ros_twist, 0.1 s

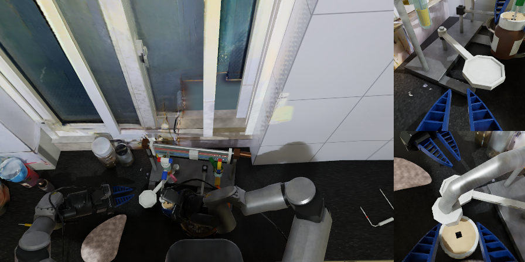R 344 99 131, 28 65 -71, 92 -40 0, 48. L 398 256 90, 30 -88 -37, -95 -33 0, 21. Camera 45 -24 1316, 45 1 -89, -1 -100 -2

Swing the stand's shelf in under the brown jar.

right_twist: {linear: {x: -0.002, y: 0.001, z: 0.012}, angular: {x: 0.00, y: 0.00, z: 0.00}}
right_gripper: {position: 0.004}
left_twist: {linear: {x: 0.000, y: 0.000, z: 0.000}, angular: {x: 0.00, y: 0.00, z: 0.00}}
left_gripper: {position: 0.022}
